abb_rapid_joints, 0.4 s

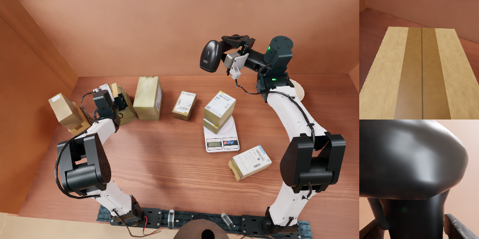R joints 6 113 97 22 -52 -68, 533 -66 391, 54 84 7, 20 -21 96, 55. L joints 17 104 60 16 -6 -4, 483 426 146, 80 37 -48, 42 -91 1, 76. Camera -3 3 822, 49 12 -86, 7 -99 -9
T_ROB_R: MoveAbsJ [6.2,112.5,96.8,22.3,-51.5,-68.0], vmax, fine, tool0;
T_ROB_R: g_MoveTo 54.6;
T_ROB_L: MoveAbsJ [17.2,104.1,59.8,15.6,-6.0,-4.1], vmax, fine, tool0;
T_ROB_L: g_MoveTo 75.9;

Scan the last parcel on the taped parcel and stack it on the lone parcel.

T_ROB_R: g_MoveTo 15.3;
T_ROB_L: MoveAbsJ [13.1,96.5,75.1,-17.4,-14.0,-23.3], vmax, fine, tool0;
T_ROB_L: g_MoveTo 56.9;
